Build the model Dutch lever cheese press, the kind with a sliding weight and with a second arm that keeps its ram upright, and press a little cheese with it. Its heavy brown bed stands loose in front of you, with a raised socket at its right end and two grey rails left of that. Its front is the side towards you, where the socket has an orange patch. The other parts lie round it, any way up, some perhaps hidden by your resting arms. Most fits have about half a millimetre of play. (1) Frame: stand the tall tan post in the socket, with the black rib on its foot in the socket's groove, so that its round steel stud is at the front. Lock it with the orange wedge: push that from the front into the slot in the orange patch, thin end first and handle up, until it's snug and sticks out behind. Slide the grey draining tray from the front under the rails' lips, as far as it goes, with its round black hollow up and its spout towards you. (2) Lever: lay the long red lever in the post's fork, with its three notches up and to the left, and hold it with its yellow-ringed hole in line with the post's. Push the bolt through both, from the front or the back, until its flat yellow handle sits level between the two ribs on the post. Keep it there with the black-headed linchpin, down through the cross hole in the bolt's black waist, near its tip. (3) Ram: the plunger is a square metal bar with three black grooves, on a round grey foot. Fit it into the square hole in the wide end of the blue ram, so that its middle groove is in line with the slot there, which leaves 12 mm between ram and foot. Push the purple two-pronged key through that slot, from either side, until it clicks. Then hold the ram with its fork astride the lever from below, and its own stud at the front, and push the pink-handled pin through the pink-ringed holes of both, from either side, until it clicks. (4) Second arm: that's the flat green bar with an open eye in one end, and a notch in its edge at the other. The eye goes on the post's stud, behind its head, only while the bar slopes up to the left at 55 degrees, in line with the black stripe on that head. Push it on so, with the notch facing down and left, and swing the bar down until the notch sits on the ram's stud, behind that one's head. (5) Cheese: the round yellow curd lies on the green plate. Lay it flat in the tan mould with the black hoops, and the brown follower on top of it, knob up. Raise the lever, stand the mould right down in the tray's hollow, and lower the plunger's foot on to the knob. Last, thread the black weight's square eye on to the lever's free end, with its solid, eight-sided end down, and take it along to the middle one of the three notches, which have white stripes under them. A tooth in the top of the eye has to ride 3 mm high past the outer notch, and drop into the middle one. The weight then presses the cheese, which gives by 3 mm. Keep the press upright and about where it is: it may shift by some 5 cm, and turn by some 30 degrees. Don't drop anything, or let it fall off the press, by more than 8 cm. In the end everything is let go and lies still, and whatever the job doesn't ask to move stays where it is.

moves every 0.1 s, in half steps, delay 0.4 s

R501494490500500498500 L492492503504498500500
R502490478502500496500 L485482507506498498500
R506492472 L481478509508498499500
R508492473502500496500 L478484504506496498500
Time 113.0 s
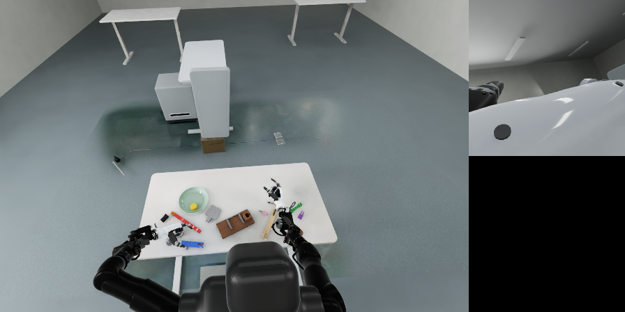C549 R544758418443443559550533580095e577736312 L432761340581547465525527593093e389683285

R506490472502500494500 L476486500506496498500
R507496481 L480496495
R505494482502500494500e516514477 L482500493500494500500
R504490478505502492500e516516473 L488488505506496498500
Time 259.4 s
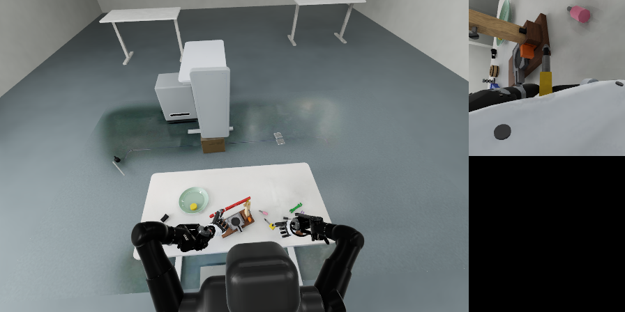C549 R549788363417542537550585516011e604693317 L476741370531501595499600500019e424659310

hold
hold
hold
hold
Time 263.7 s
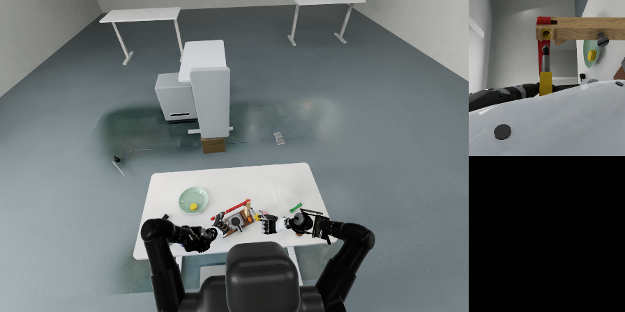C549 R524752362415498552499600503011e606679314 L476750370529502596499600498019e428664315

hold
hold
R497500508
R495500514
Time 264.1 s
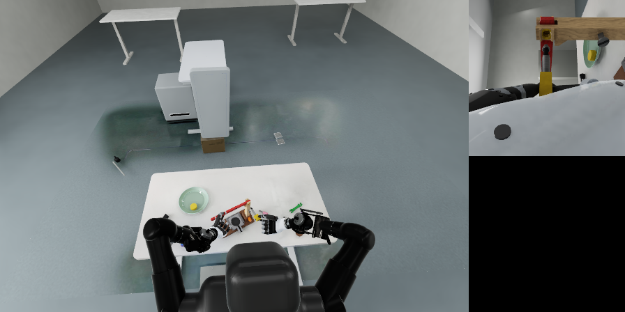C549 R524752362415498552499600503011e606679314 L477751370530502595499600499019e430664316

R491500517
R489500517
R491500513
R491502509
R491502509
R491500507
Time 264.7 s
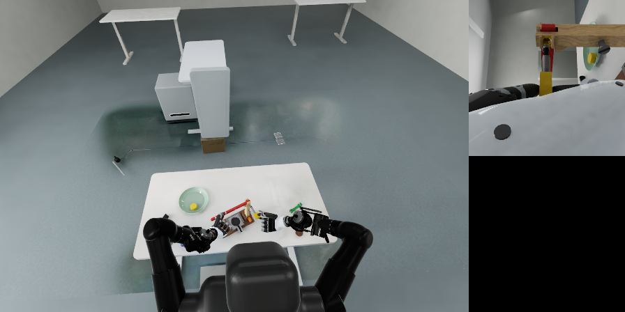C549 R523752365415498552499600503011e604680315 L477751370530502596499600498019e430664316

R491500507
R491500509
R491500509
R491500509
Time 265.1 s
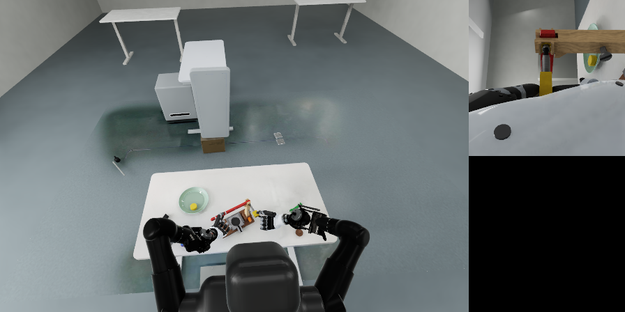C549 R522752367415498552500600503011e602680317 L477751370530502596499600499019e430664316

R494500506
hold
hold
hold
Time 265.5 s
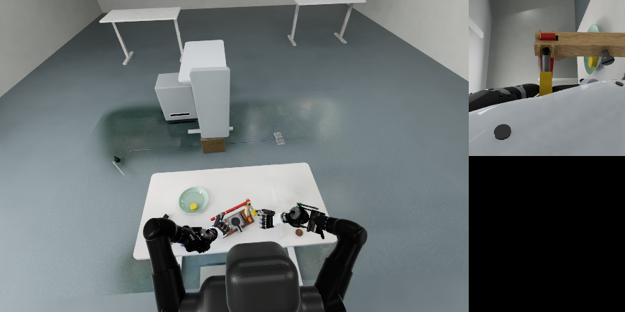C549 R521752369415498552500600503011e601681318 L477751370530502596499600499019e430664316

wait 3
R498500504
R495500510
R495500512
R495500512500500498494
R495500512
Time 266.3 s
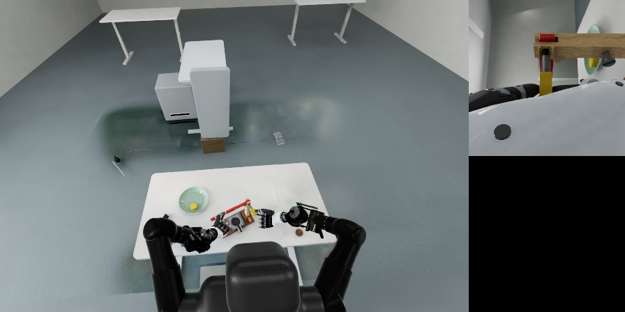C549 R520752370415498552499600503011e600681318 L477751370529502596499600499019e430664316

R495500512
R495500510
R495500512
R497500508
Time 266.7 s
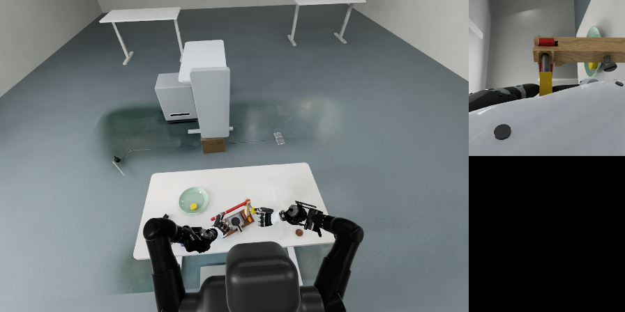C549 R519752372415498552500600502011e599681319 L477751370530502596499600499019e430664316

hold
hold
hold
R497500508
